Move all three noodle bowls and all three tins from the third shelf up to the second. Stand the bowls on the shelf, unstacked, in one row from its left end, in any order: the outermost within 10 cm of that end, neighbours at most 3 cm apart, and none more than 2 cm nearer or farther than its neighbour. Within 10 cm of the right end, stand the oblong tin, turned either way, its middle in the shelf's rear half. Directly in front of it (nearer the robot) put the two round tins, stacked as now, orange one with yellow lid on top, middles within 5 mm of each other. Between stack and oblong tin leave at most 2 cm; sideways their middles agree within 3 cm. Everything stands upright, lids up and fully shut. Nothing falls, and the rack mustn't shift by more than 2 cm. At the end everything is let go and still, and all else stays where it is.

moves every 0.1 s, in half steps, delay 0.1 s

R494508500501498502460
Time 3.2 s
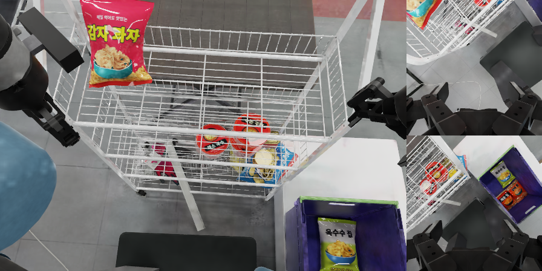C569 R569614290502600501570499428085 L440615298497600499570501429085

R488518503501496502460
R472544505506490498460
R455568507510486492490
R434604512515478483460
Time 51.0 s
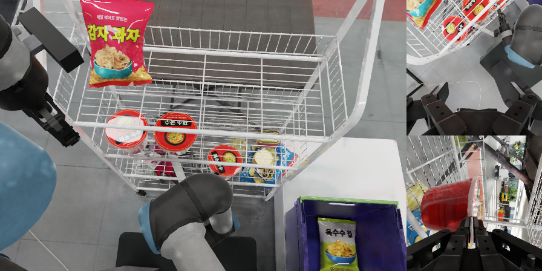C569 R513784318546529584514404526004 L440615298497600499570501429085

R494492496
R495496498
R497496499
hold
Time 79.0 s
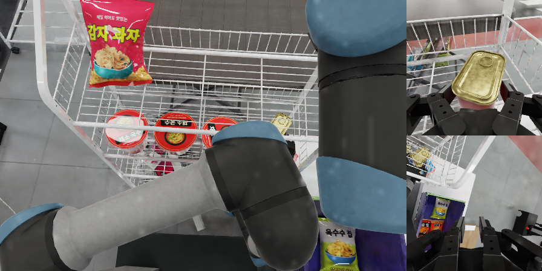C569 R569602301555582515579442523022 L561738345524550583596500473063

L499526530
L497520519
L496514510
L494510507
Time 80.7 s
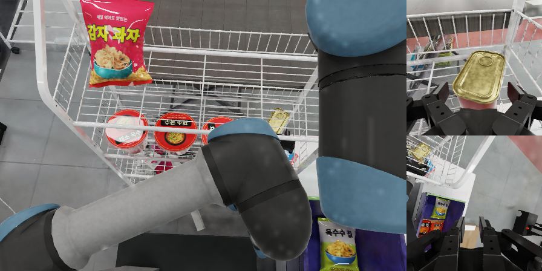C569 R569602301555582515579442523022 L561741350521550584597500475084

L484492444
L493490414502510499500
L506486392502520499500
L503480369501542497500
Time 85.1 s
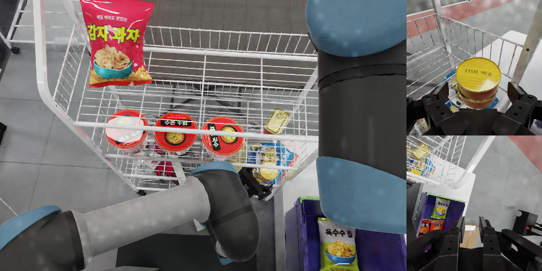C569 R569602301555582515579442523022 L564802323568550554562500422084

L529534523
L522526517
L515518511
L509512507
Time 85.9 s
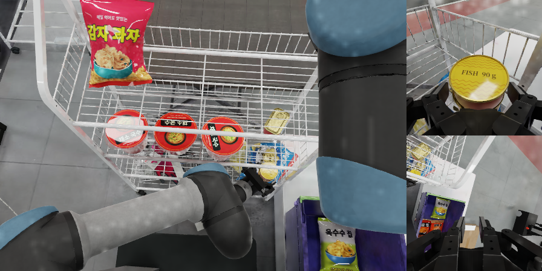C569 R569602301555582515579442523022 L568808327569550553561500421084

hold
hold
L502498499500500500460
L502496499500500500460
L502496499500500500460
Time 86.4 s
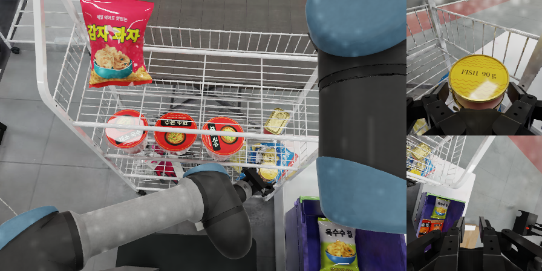C569 R569602301555582515579442523022 L568808327569550553561500421084

L503494501
L500482500500500500460
L497472497500500500460
L486454476500502500460
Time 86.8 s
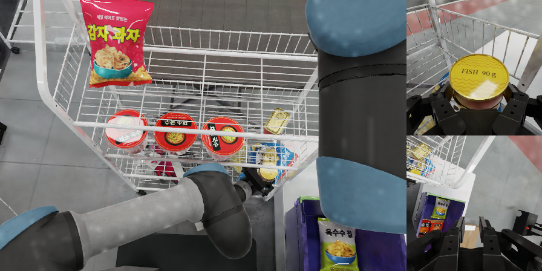C569 R569602301555582515579442523022 L568808326568550553561500421071

L475438454502504499460
L460414421502508499490
L448394394501510497490
L444368382501512497490
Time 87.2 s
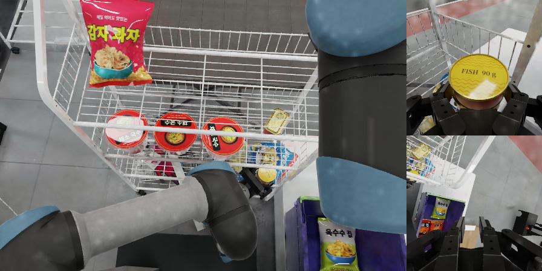C569 R569602301555582515579442523022 L564802321569551552560500420071

L442346379501512497490
L452320397501510497490
L463300414501510497490
L476284436
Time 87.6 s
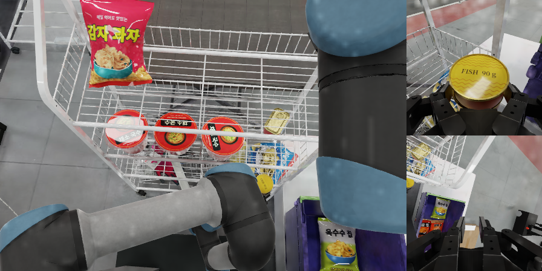C569 R569602301555582515579442523022 L557786308571551549556500417071

L487274451499502498490
L495280467499498498490
L502288478499492498490
L506312500499486498490
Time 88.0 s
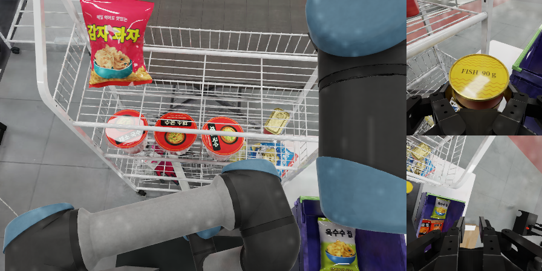C569 R569602301555582515579442523022 L555761301572551547555500416071

L509334516501482497490
L514368544501474497490
L517398569502470499490
L523434599500460500490
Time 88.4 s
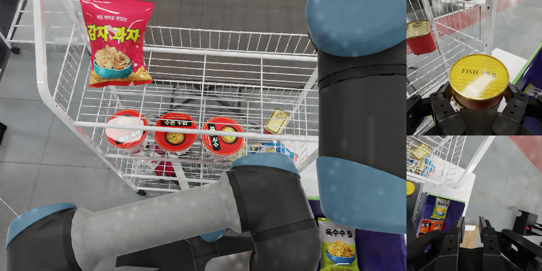C569 R569602301555582515579442523022 L555742303569550552561500421071

L525460621500454500490
L524482624499452498490
L525496620501454497490
L519500596501464497490
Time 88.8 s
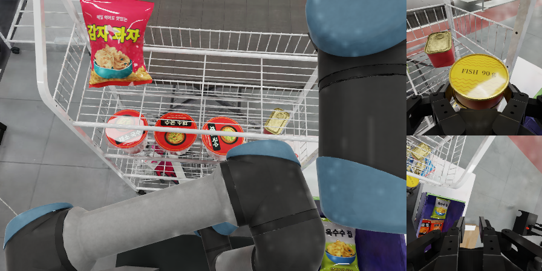C569 R569602301555582515579442523022 L558737315558551563573500432071

L517500573501472497490
L511498548501482497490
L508494529501488497490
L507492517501494497490
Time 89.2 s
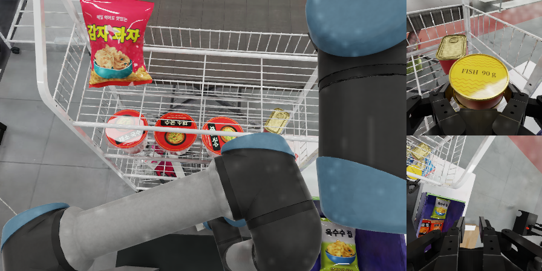C569 R569602301555582515579442523022 L559738325550551570581500442071

L504492509
L505492507
L504492505
L503492503
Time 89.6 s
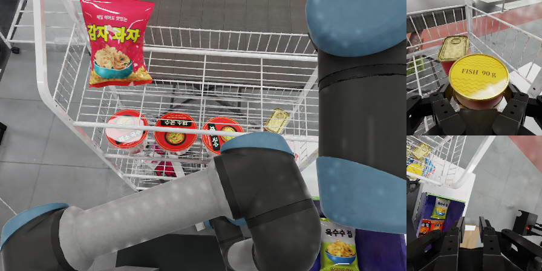C569 R569602301555582515579442523022 L560738326549550571582500443071

L503494503
L503496501
hold
hold
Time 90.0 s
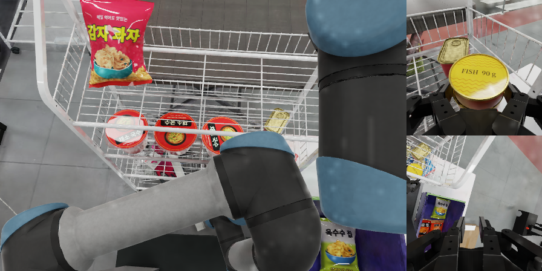C569 R569602301555582515579442523022 L560737326549550572583500444071

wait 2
L503504507
L509508516
L514518524
L516528528
L512534523
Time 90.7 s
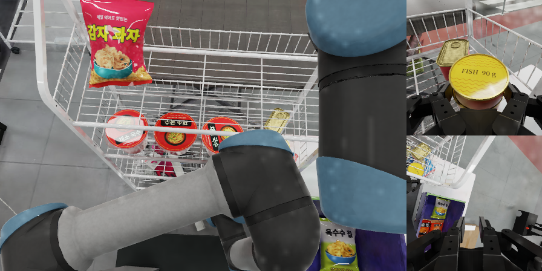C569 R569602301555582515579442523022 L561737328549549572583499444071

L507536517
L504530509
L500522504
L498516501
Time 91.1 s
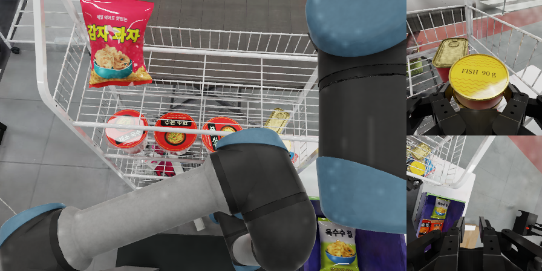C569 R569602301555582515579442523022 L563740331549549572583499444071

L496512500
L495512498
L495510498
L495510498
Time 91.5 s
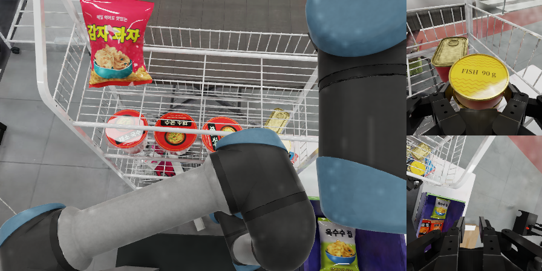C569 R569602301555582515579442523022 L563741331549549572583499444071

L497508499
L497504499
hold
hold
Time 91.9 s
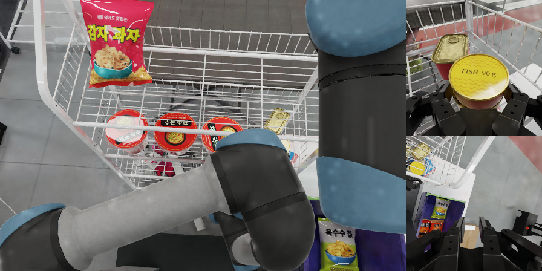C569 R569602301555582515579442523022 L563742331549550572583500444071

hold
hold
L500498500500500500514
L499498498500500500514
L499496496500500500514
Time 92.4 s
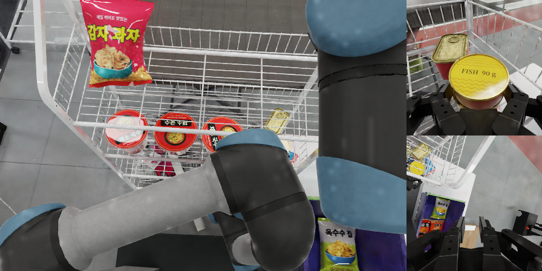C569 R569602301555582515579442523022 L563742330549550572583500444071

L497496493500500500514
L486492476500500500514
L475486458
L463482440
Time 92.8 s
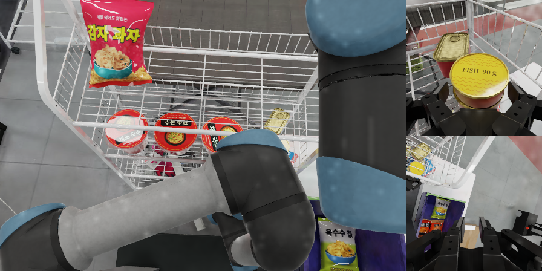C569 R569602301555582515579442523022 L561742329549550572583500444084

L456478427
L460478434
L467480444
L480484461
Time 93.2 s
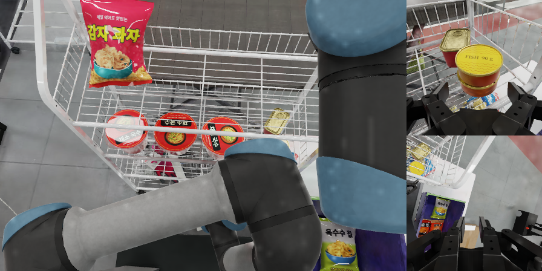C569 R569602301555582515579442523022 L556741322549550572583500444084

L488488477
L497492486
L501494493
L503494497
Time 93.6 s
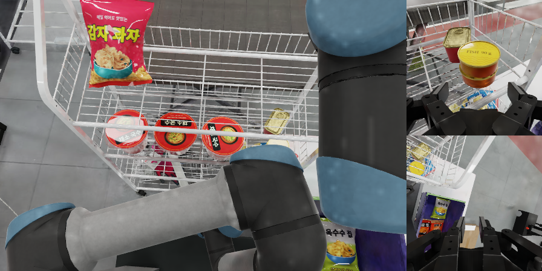C569 R569602301555582515579442523022 L554740319549550572583500444084

L503494497
L504496499
L504496499
hold
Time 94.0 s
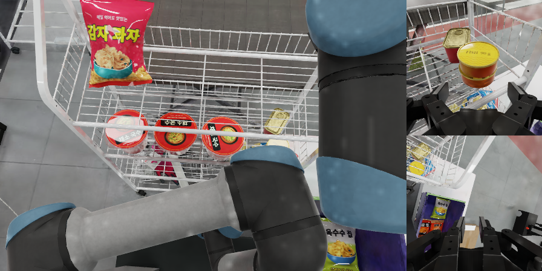C569 R569602301555582515579442523022 L554739318549550572583500444084

hold
hold
hold
hold
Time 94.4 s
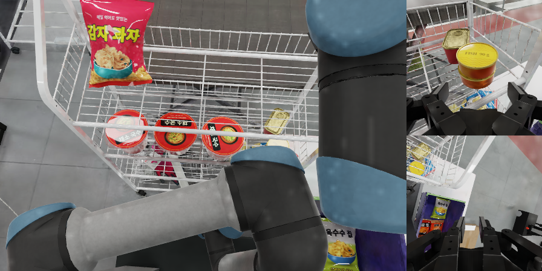C569 R569602301555582515579442523022 L554739318549550572583500444084

hold
hold
hold
hold
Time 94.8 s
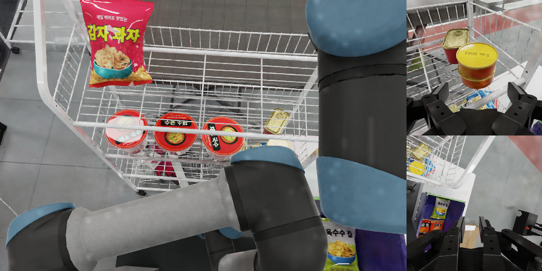C569 R569602301555582515579442523022 L554739318549550572583500444084

hold
hold
hold
hold
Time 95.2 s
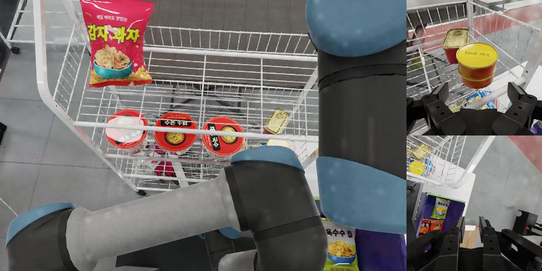C569 R569602301555582515579442523022 L554739318549550572583500444084

hold
hold
hold
hold
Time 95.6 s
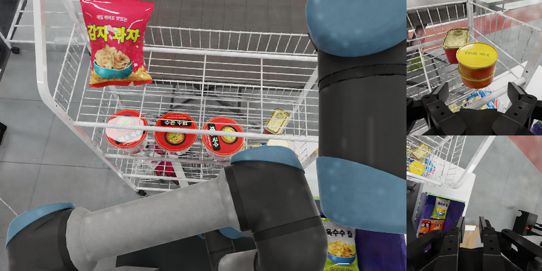C569 R569602301555582515579442523022 L554739318549550572583500444084

done
